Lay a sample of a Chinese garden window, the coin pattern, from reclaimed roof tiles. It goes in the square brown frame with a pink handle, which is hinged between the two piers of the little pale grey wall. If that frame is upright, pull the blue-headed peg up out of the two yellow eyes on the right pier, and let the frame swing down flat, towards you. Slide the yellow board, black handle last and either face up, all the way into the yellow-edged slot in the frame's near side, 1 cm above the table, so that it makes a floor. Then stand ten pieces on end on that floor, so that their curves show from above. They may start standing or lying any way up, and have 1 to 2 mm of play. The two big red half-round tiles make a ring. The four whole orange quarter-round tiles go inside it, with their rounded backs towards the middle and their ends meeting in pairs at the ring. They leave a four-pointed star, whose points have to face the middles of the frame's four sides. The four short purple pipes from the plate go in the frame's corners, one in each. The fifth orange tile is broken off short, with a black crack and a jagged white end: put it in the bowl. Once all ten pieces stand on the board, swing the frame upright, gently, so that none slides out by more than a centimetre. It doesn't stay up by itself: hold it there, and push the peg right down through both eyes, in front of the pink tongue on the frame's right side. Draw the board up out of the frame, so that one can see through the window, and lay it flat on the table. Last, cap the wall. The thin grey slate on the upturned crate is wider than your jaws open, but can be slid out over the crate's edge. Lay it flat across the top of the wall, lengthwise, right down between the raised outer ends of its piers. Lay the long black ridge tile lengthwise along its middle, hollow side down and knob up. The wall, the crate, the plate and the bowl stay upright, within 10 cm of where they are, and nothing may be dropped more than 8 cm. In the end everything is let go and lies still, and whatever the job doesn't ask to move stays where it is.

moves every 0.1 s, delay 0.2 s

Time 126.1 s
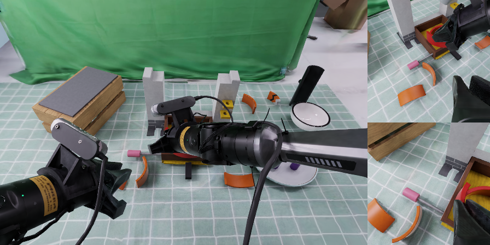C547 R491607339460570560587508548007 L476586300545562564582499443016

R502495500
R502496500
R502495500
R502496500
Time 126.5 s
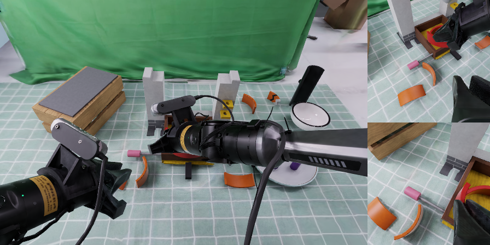C547 R491606338460570559587508549007 L476586300545562564582499443016

R502497500
R501498500
hold
hold
hold
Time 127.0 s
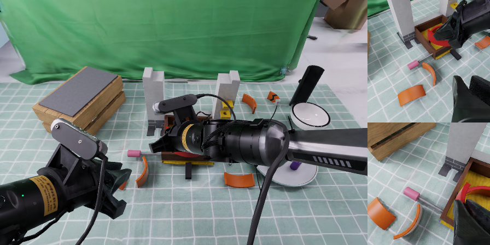C547 R491605338460570560587508549007 L476586300545562564582499443016

hold
hold
hold
hold
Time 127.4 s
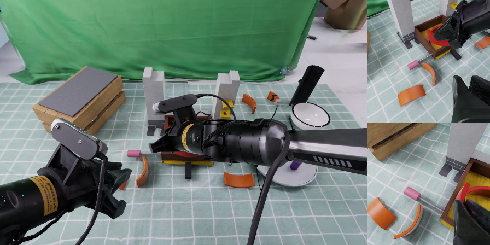C547 R491605338459569559587508549007 L476586300545562564582499443016

R501501497500498500493
R502501494499496500493
R502501494499495500493
R501501493499495500494
R500501492499494500494
R500501493499495500494
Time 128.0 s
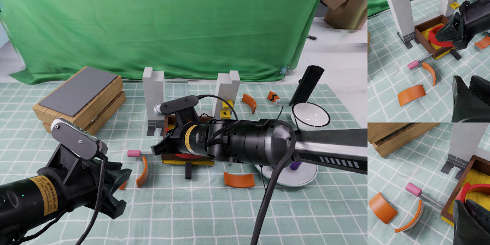C547 R492605337458570557585509552007 L476586300545562564582499443016

R500502494499496501493
R500502495500497501494
R499504497
R499505498
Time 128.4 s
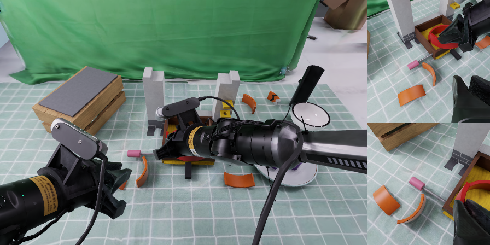C547 R492606334454571554582510557007 L476586300545562564582499443016

R499504501
R499504502
R499504504
R500504505
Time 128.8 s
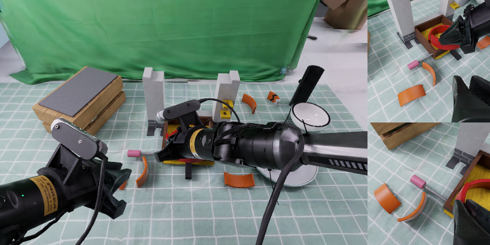C547 R492606334453570554581510558007 L476586300545562564582499443016

R499505506
R499504507
R498503507
R498503507
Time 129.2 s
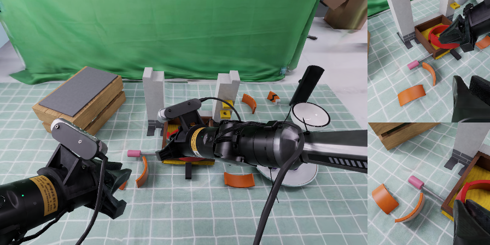C547 R493606335453570554581510558007 L476586300545562564582499443016

R497503507
R497503507
R497503508
R498503508
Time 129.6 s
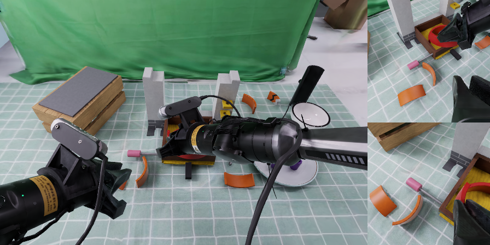C547 R493606336453570554581510558007 L476586300545562564582499443016

R498503507
R498504506499501500494
R498504506499503499494
R498504506499505499493
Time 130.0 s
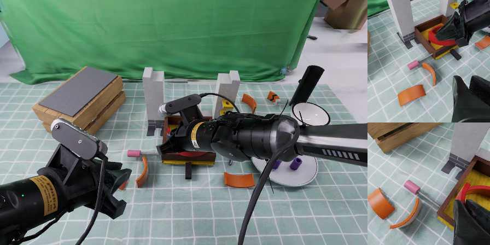C547 R493606338453570554581510558007 L476586300545562564582499443016

R499505506499507499494
R499505505499507499494
R498505505499507499494
R498505505500507499494
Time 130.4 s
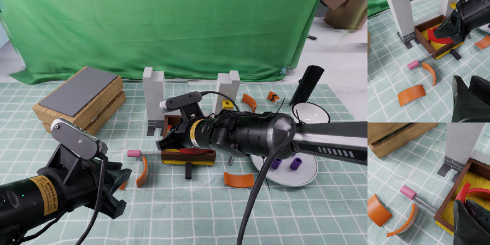C547 R493606341456570556584511553007 L476586300545562564582499443016

R499505505500507499494
R499505506499508499494
R499505506499508498494
R499505506499508498494
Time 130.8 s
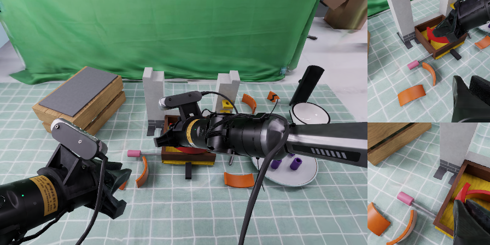C547 R493606342459569559587511547007 L476586300545562564582499443016

R499505505500508498494
R499505506500508498494
R500505506500508499494
R500505506500508499494
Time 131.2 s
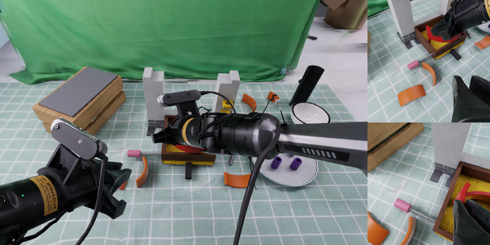C547 R493606344465570562591511539007 L476586300545562564582499443016

R500505506500508499494
R499505506499508498494
R499505506499508498494
R500505506499508498494
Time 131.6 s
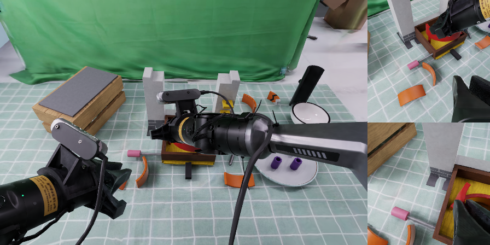C547 R493606346469570565594511533007 L476586300545562564582499443016

R500505505499509499494
R500505505499509499494
R500505505499510499494
R500504505500509499494
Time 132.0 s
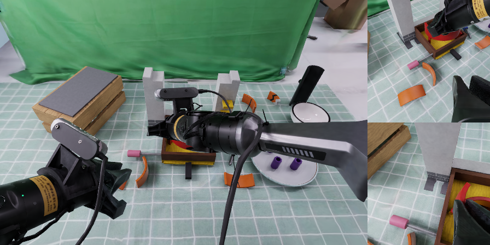C547 R493606348475570567596511525007 L476586300545562564582499443016

R500504505500509499494
R501504505500509499494
R501504506500509499494
R501505506499509499494
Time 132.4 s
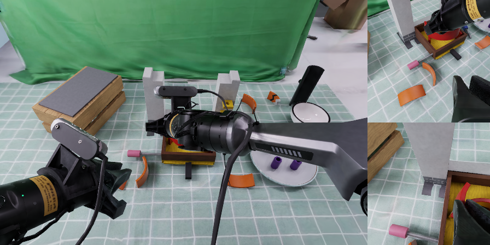C547 R493606350480570569598511516007 L476586300545562564582499443016

R500505505499509499494
R500505505499509499494
R500504504499509499494
R501504504500509499494
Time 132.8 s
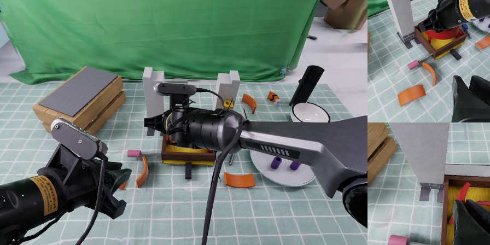C547 R493606352486570570599512508007 L476586300545562564582499443016

R501504504500509499494
R501505504500509499494
R499504501499506498494
R498503498499504498494
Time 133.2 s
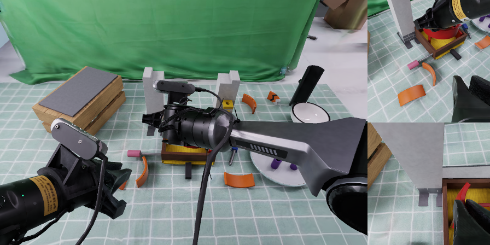C547 R494606354492570571599512500007 L476586300545562564582499443016

R497503496499503499494
R496503495
R497504496
R498504498
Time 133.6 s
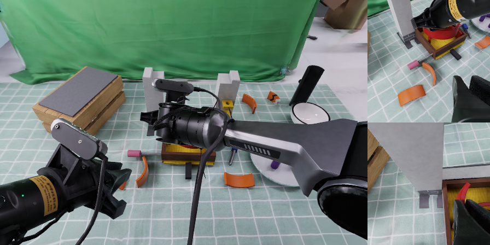C547 R493605354494570571599512496007 L476586300545562564582499443016

R500504499
R500504499
R500504499
R500504499
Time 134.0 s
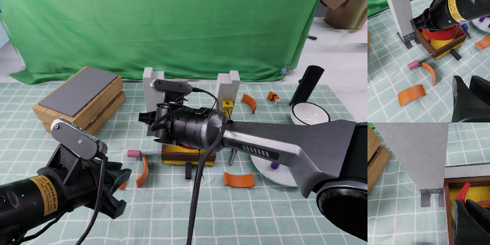C547 R492605353494570571599512496007 L476586300545562564582499443016

R500504499
R500502499
hold
hold
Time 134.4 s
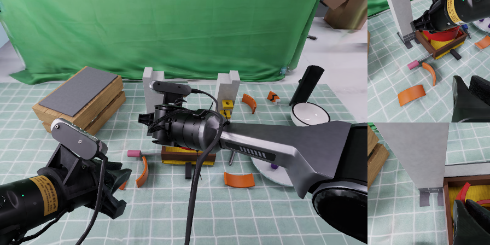C547 R493606353496571571599511495007 L476586300545562564582499443016

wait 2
R500500498500497500494
R500501495500494500494
R500501492500491500494
R499497491501489500494
R499497491501489500494
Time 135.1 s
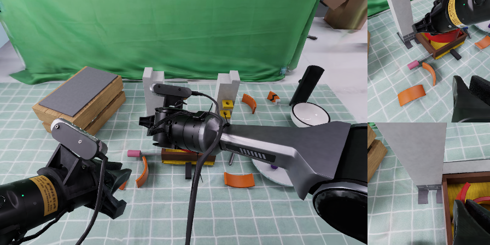C547 R493608352495571570599510497007 L476586300545562564582499443016

R499498491501489500494
R499498491501489500494
R500498491500489500494
R501498491500489500494
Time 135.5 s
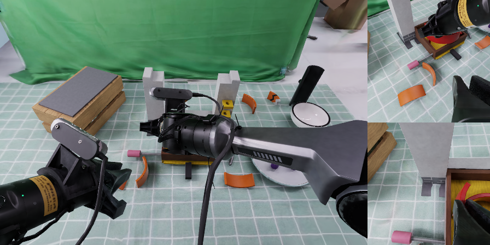C547 R492607349487571569599510508007 L476586300545562564582500443016

R502499492500489500494
R502498492501489500494
R502499492501489500493
R502499492501489500494
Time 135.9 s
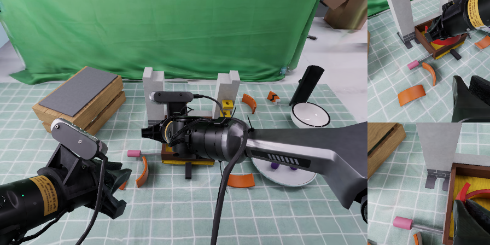C547 R491607346480571567598510518007 L476586300545562564582500443016

R503499492500490499493
R504499492500490499494
R504499491500490499493
R505499492500490500493
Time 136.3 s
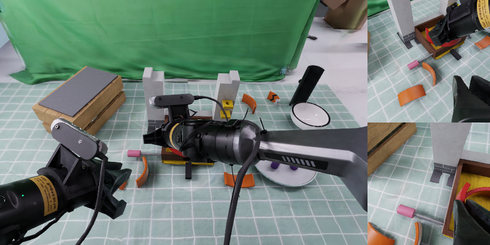C547 R491607342472571565595510530007 L476586300545562564582500443016

R505499492500490500494
R505499492501490500493
R505499492501490499493
R505500491500490499493
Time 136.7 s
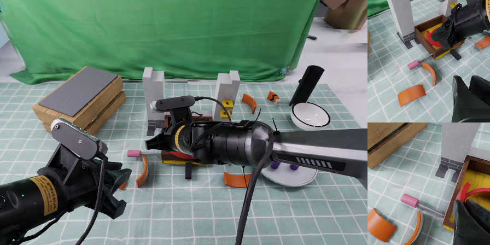C547 R490607340465571562591511540007 L476586300545562564582500443016

R505500491500490499494
R505499492500491500493
R504499492500492501494
R503500491500492501493
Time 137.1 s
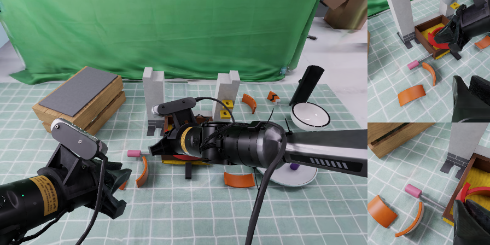C547 R491607337460571558587509549007 L476586300545562564582500443016

R503500491500492501494
R503496494500495501493
R503493496
R502493498
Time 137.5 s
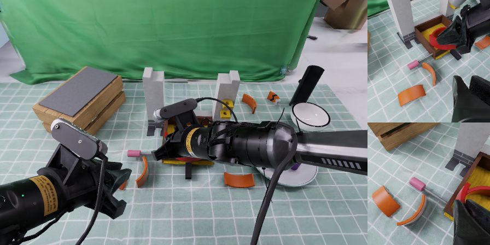C547 R491606334454571554582509557007 L476586300545562564582500443016

R502494500
R502495500
R502495501
R502495501
